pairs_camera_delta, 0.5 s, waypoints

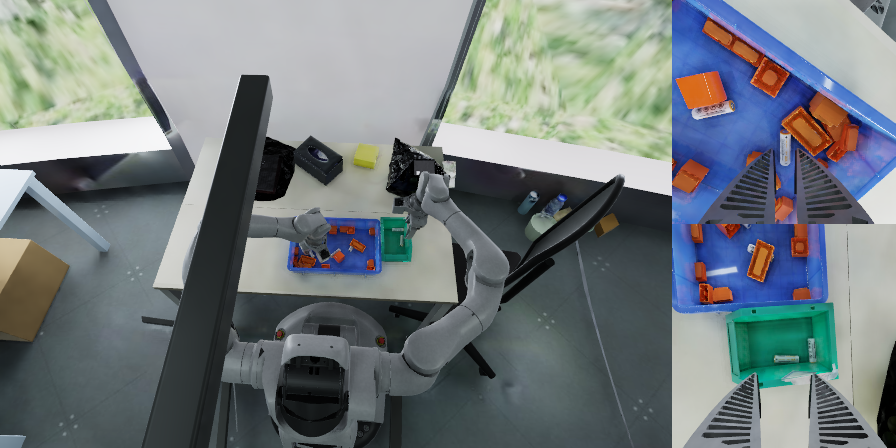R 284 21 1422, -5 44 90, 11 -89 44, 61. L -103 106 1475, -13 32 94, -86 44 -27, 24. Camera 1361, 1 -52 -86

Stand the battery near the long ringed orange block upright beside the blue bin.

R: position x=+0 y=+0 z=+0 grip=+1 | L: position x=-1 y=+5 z=+15 rotation rx=+0.0 ry=+0.0 rz=+0.3 grip=-2
